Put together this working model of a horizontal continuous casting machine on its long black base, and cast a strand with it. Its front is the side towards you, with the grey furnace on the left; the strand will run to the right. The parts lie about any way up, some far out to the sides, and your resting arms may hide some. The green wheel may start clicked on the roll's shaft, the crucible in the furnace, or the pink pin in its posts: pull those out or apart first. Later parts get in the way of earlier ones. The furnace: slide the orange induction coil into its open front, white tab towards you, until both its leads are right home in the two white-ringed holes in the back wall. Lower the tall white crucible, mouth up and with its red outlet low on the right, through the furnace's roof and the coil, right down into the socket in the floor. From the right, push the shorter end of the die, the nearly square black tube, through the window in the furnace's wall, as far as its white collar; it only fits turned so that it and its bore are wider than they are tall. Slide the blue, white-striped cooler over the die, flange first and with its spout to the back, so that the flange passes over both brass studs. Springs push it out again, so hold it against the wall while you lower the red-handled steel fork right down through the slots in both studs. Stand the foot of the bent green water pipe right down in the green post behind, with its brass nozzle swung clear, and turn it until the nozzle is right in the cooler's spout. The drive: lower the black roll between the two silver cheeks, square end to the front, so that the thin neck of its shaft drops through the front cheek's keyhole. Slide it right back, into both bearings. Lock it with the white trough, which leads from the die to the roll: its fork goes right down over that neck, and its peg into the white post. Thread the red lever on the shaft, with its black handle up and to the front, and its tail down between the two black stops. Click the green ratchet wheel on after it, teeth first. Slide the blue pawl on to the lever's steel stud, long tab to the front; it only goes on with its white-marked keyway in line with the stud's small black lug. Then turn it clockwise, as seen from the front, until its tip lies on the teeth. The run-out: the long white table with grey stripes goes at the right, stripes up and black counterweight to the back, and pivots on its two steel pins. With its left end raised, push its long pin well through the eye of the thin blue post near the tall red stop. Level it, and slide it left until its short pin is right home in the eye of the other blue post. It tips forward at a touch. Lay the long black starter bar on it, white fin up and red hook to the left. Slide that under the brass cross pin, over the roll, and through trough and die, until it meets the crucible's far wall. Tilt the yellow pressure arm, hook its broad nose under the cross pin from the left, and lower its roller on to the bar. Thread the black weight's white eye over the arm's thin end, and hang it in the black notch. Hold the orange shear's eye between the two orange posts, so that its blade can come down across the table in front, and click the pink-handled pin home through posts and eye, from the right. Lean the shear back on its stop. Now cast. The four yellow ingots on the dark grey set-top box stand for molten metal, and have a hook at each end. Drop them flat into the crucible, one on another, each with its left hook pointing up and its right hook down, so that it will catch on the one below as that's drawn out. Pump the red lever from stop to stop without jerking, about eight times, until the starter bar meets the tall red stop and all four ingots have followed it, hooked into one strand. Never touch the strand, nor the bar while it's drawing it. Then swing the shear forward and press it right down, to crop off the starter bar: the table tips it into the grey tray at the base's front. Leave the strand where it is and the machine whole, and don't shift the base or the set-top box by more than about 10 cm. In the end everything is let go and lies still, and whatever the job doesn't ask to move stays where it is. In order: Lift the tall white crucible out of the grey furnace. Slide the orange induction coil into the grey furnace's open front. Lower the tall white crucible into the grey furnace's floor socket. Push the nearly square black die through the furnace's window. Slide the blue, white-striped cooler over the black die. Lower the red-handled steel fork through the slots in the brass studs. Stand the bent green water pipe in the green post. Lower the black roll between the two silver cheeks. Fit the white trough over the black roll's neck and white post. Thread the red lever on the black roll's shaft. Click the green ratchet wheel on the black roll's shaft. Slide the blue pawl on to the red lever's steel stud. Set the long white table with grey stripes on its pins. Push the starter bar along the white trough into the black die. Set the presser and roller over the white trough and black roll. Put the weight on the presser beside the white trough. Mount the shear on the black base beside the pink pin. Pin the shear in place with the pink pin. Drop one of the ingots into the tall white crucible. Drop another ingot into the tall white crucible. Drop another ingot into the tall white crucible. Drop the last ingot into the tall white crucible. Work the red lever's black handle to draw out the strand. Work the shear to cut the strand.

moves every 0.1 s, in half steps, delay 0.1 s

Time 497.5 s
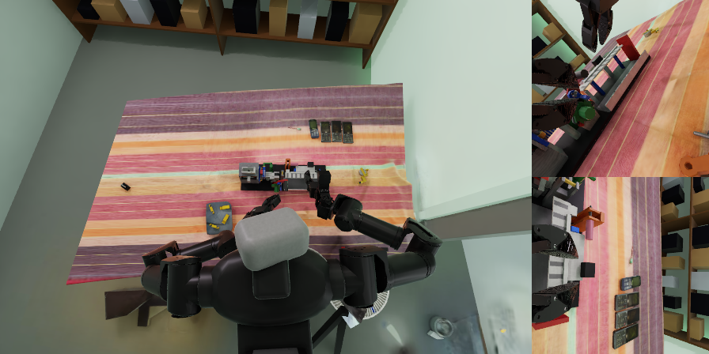C572 R549790350496561579600501504035e619719254 L508791320549555568424565502013e398744241

R523490485499494498500
R531490484500492497500
R527492482500490497500
R528492481499492496500
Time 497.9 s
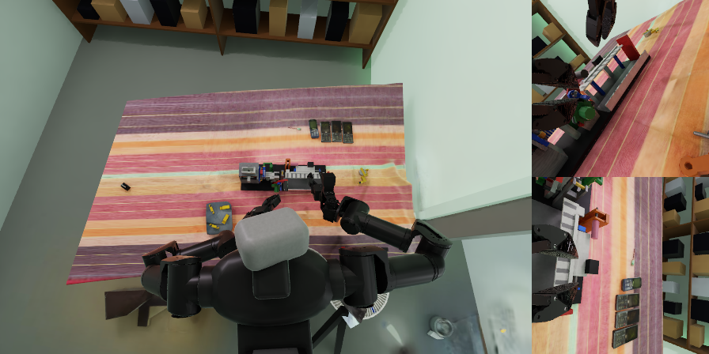C572 R552788346492562578600501510035e623712252 L508791320549555568424565502013e398744241

R528492481499492496500
R527492482498490497500
R523494485498492497500
R523494485500494497500
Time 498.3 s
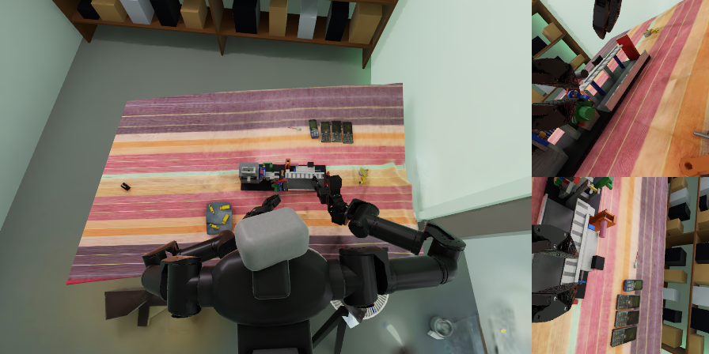C572 R555787342487563577599500517035e627703250 L508791320549555568424565502013e398744241

R524494482500492497500
R529496478498490497500
R530494480498490497500
R530494480499492496500
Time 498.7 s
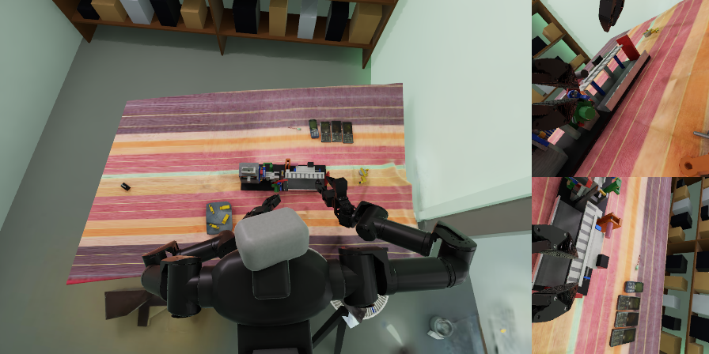C572 R559785338482563576597500523035e629695248 L508791320549555568424565502013e398744241

R527496479499492496500
R526496478498490497500
R523496485498492497500
R523496485499494496500
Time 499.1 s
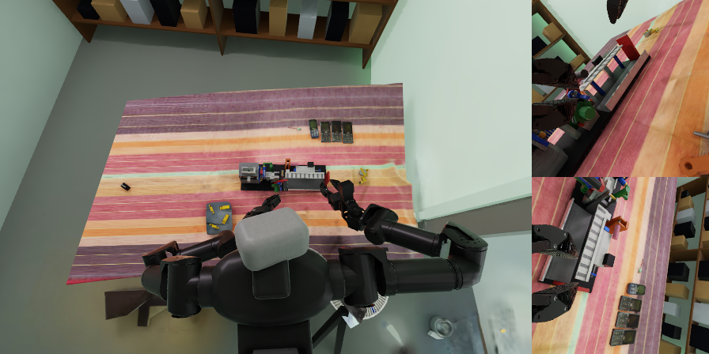C572 R563784334477564573595499530035e630685247 L508791320549555568424565502013e398744241

R524496482500492497500
R527498477499490498500
R531500479498490497500
R533500480498492494500
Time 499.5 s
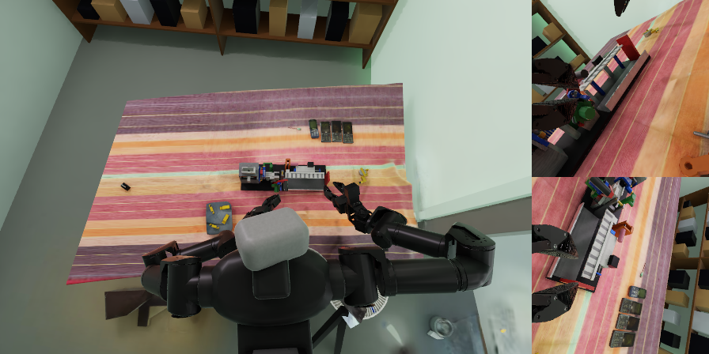C572 R565782330472564571593500537035e630678247 L508791320549555568424565502013e398744241

R531498481499492496500
R529498478499490496500
R526502485499494496500
R526502485499494496500e494472509
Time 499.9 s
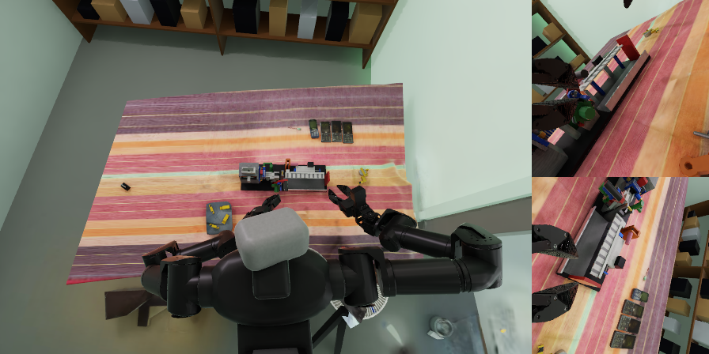C572 R569782326469565569590499543035e630671246 L508791320549555568424565502013e398744241

R527500482499490498500e493468510
R530502480498490497500
R531502481499492496500
R529502478499490496500
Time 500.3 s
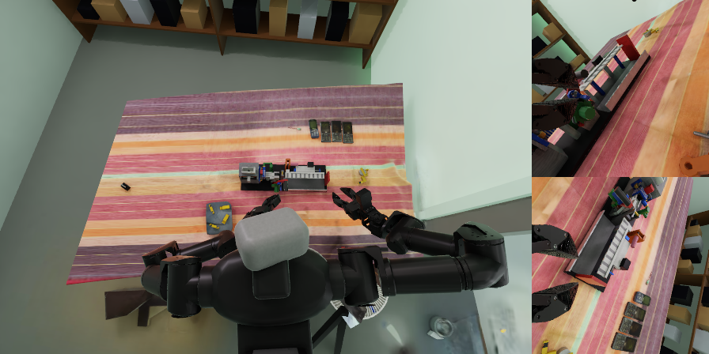C572 R573781322464566566587499548035e629666248 L508791320549555568424565502013e398744241

R531502479499490496500
R531500479499490496500
R526502485499494496500
R526502485499494496500
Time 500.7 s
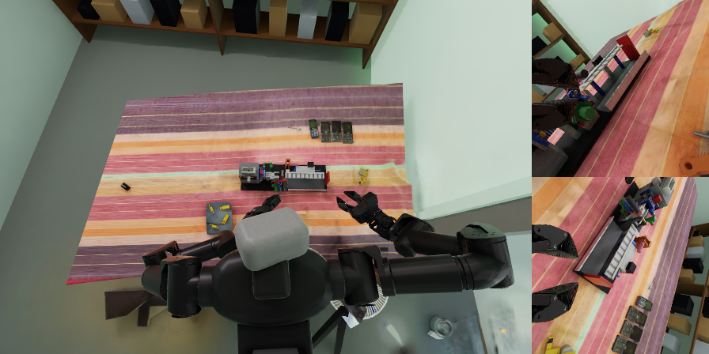C572 R577781318460566563584498555035e628662248 L508791320549555568424565502013e398744241

R525502481498490497500
R531504479499490496500
R531502481499490496500
R530502480498490497500
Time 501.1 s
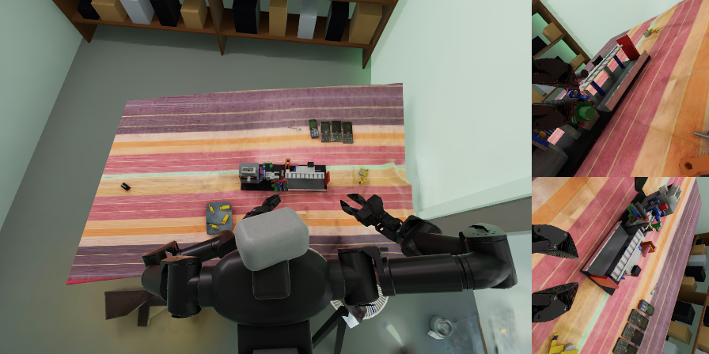C572 R580781314456567560580498560035e627660248 L508791320549555568424565502013e398744241

R531500481499492496500
R531502479499492496500
R527502482499492496500
R526502485499492496500
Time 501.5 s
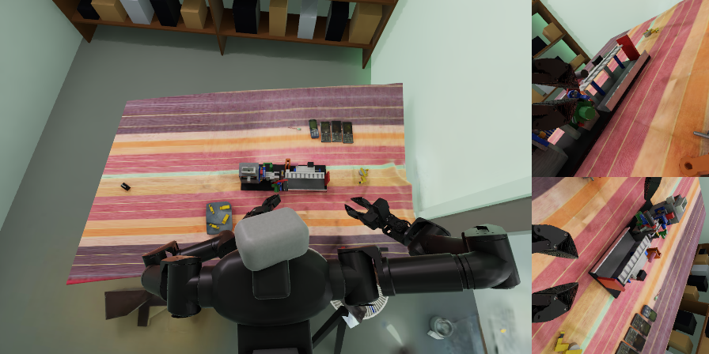C572 R584781309453568556576498565035e627659247 L508791320549555568424565502013e398744241

R527502482499490496500
R530502480499490496500
R530502480499492496500
R530502480498492497500
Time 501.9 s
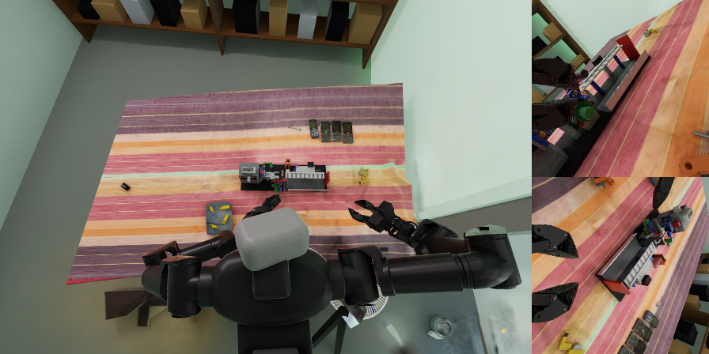C572 R588781305450569553571498570035e627658247 L508791320549555568424565502013e398744241

R529502478498490497500
R531500479499490496500
R528500481500492497500
R527502482499492496500
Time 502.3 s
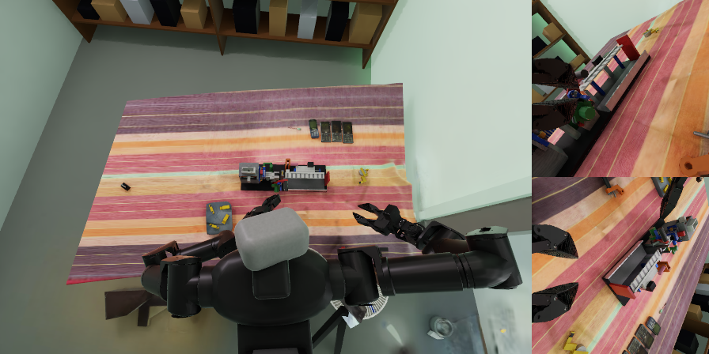C572 R592781301447570548566498575035e627658247 L508791320549555568424565502013e398744241

R527504479499490496500
R528500481500490497500
R530502480498490497500
R529502478498490497500
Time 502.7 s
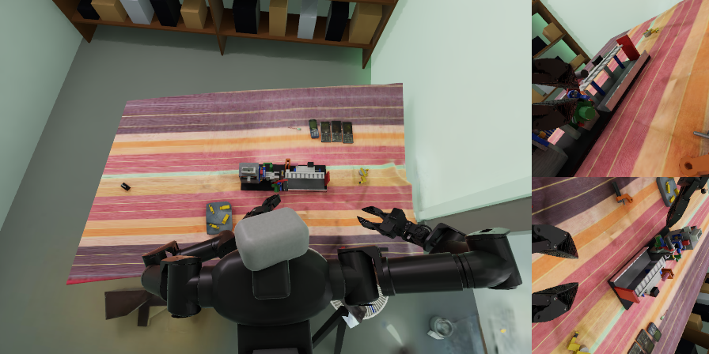C572 R596782296445571544561498579035e627658247 L508791320549555568424565502013e398744241

R528502481499490496500
R529504478499492496500
R524502482500492497500
R525504481499492498500
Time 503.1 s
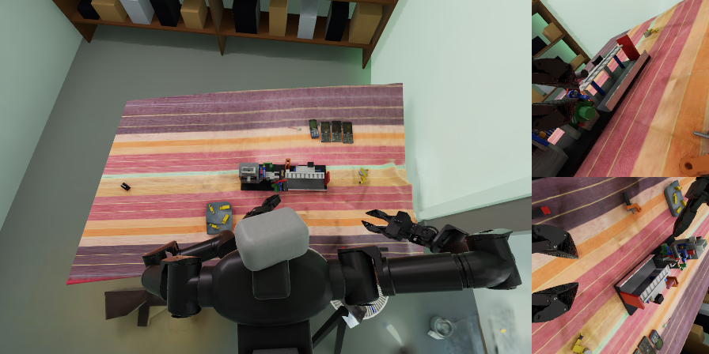C572 R600782292443572540555498583035e627659247 L508791320549555568424565502013e398744241

R527506482499490498500
R528508481499490496500
R527506479499490496500
R527506479499490496500
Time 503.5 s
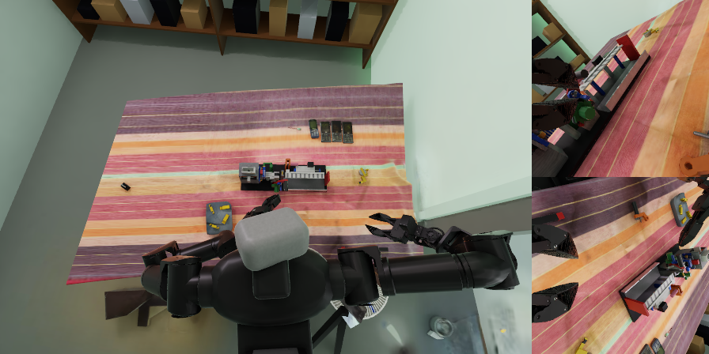C572 R603783288440572535549498587035e628662246 L508791320549555568424565502013e398744241

R528508481499490496500
R527506479499490498500
R525504483499492498500
R525508483499492496500
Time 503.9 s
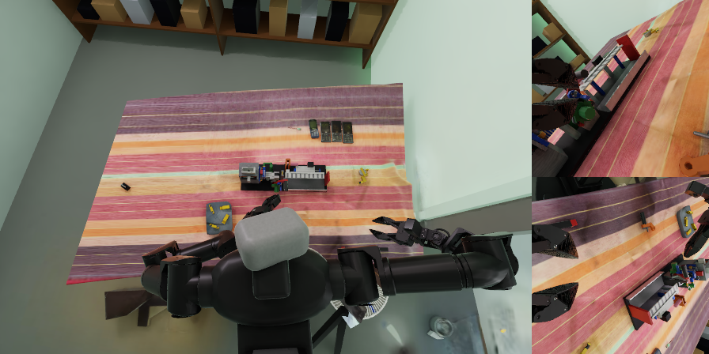C572 R607784284438573530543499590035e629664246 L508791320549555568424565502013e398744241

R524510482499492496500
R525512481499490498500
R525512481499490498500
R527512482499490496500
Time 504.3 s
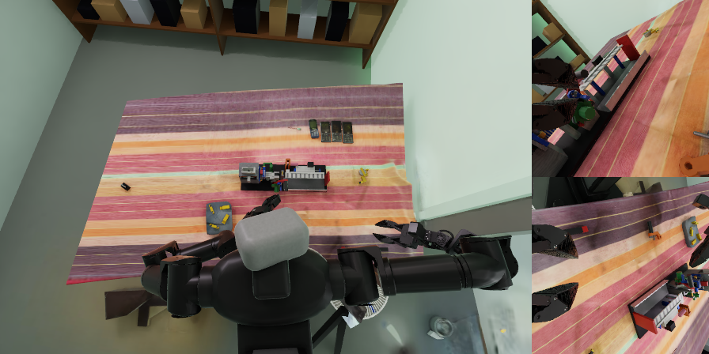C572 R611786279437573525537500593035e629668245 L508791320549555568424565502013e398744241

R527512482499490496500
R528512484500490497500
R523510485500492497500
R523510485499492496500
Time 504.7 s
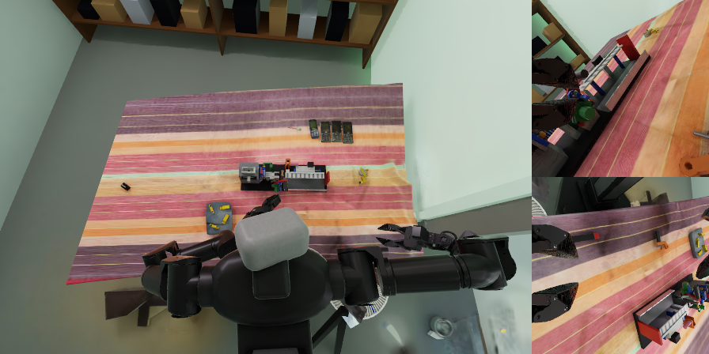C572 R614788275436574520530500595035e630673244 L508791320549555568424565502013e398744241

R523512485499492496500
R525514486500490497500
R525514486500490497500
R526514488500490497500
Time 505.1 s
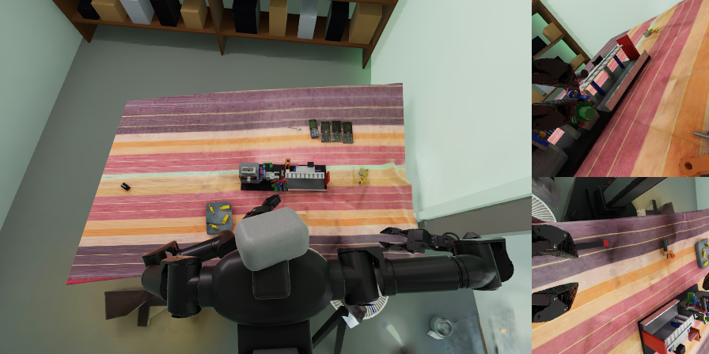C572 R618791271436575515524501597035e631677244 L508791320549555568424565502013e398744241

R525514486500490497500
R524514489500492497500
R524512489500492497500
R521510491500492497500
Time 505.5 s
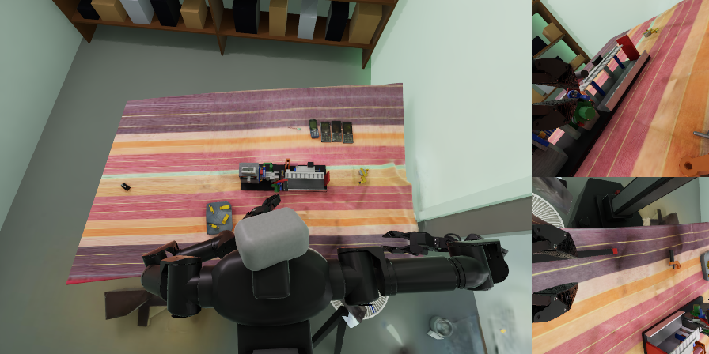C572 R621794267435575510517502598035e631684243 L508791320549555568424565502013e398744241

R521510491500494497500
R519508495502494496500
R519508495500494497500
R516506498
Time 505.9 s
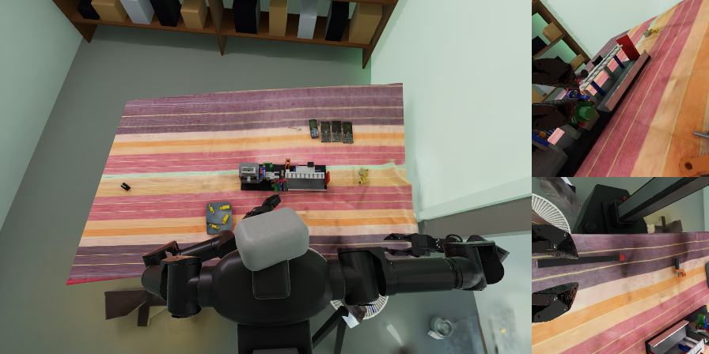C572 R624796264435576506512502599035e631689242 L508791320549555568424565502013e398744241

R516508498502496496500
R516506495
R514504499502496499500
R512504499
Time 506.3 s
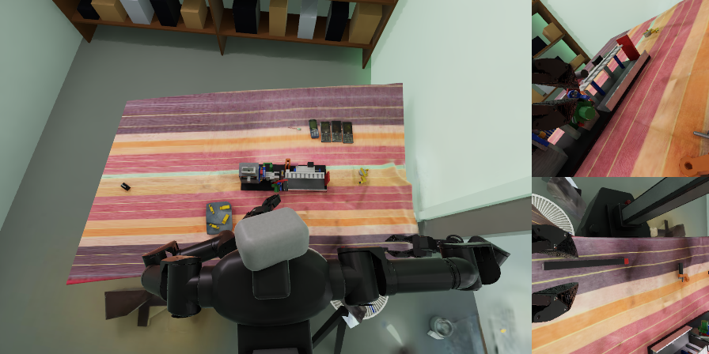C572 R626798262435576504509502600035e630692242 L508791320549555568424565502013e398744241

R512504499500498497500
R513502498
R514504499500496497500
R513504498
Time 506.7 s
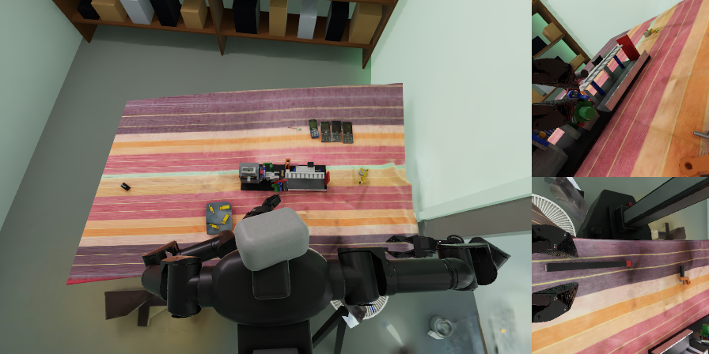C572 R627799261435576503507503600035e630695241 L508791320549555568424565502013e398744241

R511504502
R513502500500498497500
R512504496500496497500
R512502499
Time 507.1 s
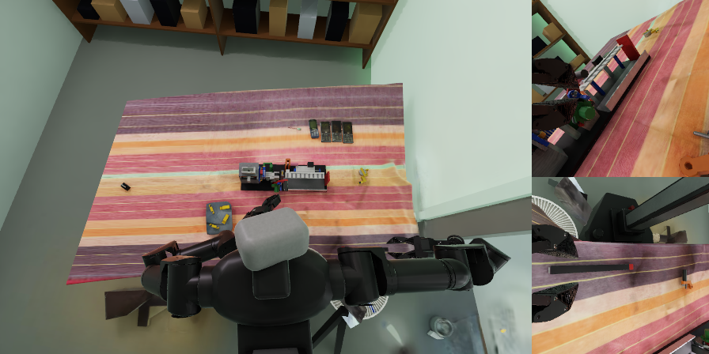C572 R628800260436576501505503600035e629698241 L508791320549555568424565502013e398744241

R510502500502498499500
R512502499
R510502500
R508500501
